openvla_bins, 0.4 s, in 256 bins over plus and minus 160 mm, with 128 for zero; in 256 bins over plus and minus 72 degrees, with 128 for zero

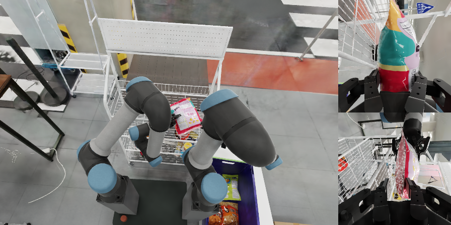R 204 78 1064, -87 -25 43, -19 -64 -75, 31. L 57 37 1088, 91 -29 31, 11 -54 -83, 50. Camera 1943, 3 -57 -82

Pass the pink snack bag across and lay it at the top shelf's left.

128 128 128 128 128 128 128 128 128 128 128 128 128 152
